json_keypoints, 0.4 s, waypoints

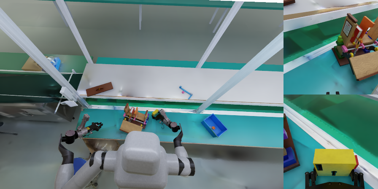R 447 -128 13, 62 61 -49, 70 -72 -1, 69. L 268 365 163, 56 -55 -62, -58 -79 18, 14. Camera 12 8 1196, 49 1 -87, 6 -100 2
{"right": {"points": [372.7, -201.3, 72.9, 416.3, -96.6, 13.7, 478.1, -160.1, 13.3]}, "left": {"points": [200.9, 430.4, 237.6, 258.3, 351.0, 166.2, 278.1, 378.1, 160.2]}}

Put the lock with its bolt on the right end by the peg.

{"right": {"points": [372.4, -200.3, 72.1, 429.7, -109.6, 13.0, 463.9, -144.6, 12.7]}, "left": {"points": [200.9, 430.5, 237.8, 258.3, 351.2, 166.3, 278.0, 378.3, 160.3]}}
